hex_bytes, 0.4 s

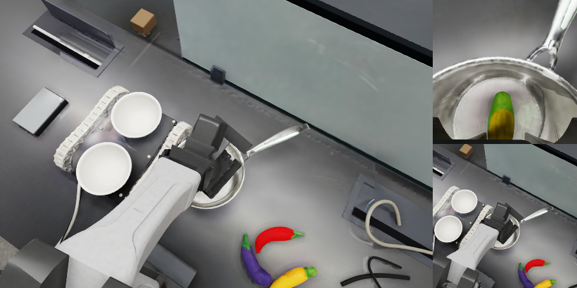R -12 629 119, 27 93 23, 73 -4 -68, 51. Camera 668, 2 95 32, 100 -2 0

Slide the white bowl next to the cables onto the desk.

7E86E54248B1810548531
